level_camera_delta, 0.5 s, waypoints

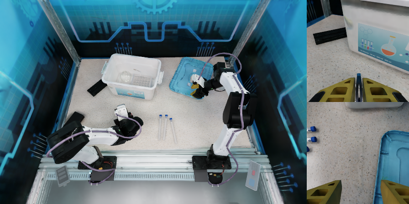R 228 827 547, -68 72 15, 20 -1 98, 40. L -183 849 434, -31 25 92, 94 -4 33, 5. Camera 959, 0 87 50, 100 0 0

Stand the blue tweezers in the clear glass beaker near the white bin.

R500500500500500500499 L497511499498500503495
